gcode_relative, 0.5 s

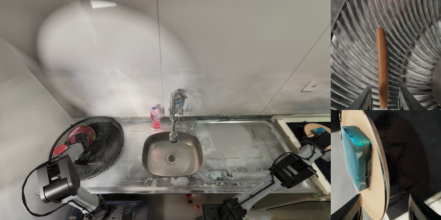R 338 -931 229, 41 -74 -53, -26 46 -85, 48. L 260 507 165, -1 43 -90, 100 -1 -2, 29. Camera -59 -40 1013, 66 3 -75, 0 -100 -3

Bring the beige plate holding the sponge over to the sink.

T1 G91 G1 X3.9 Y-7.9 Z-6.5 A0.0 B0.0 C0.0 S48.7
T2 G91 G1 X0.5 Y-0.5 Z54.6 A0.0 B0.0 C0.0 S30.4
